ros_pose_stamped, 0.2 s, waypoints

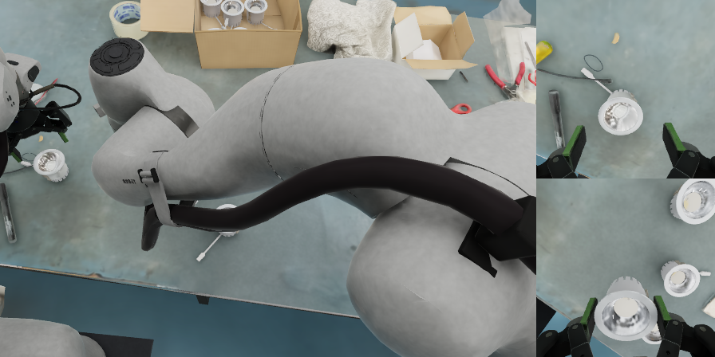R 375 192 139, 4 1 -100, 72 -70 2, 64. L 423 458 93, 0 0 -100, 60 -80 0, 86. Camera 4 -1 888, 46 -3 -89, 9 -99 7
right_pose: {position: {x: 0.3746, y: 0.1920, z: 0.1390}, orientation: {x: 0.921, y: 0.390, z: 0.020, w: 0.004}}
right_gripper: {position: 0.0639}
left_pose: {position: {x: 0.4228, y: 0.4575, z: 0.0929}, orientation: {x: 0.949, y: 0.315, z: -0.002, w: 0.002}}
left_gripper: {position: 0.0856}

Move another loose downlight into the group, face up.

right_pose: {position: {x: 0.4395, y: 0.2008, z: 0.1314}, orientation: {x: 0.961, y: 0.276, z: 0.002, w: 0.002}}
right_gripper: {position: 0.0245}
left_pose: {position: {x: 0.4107, y: 0.4576, z: 0.0935}, orientation: {x: 0.953, y: 0.303, z: 0.000, w: -0.001}}
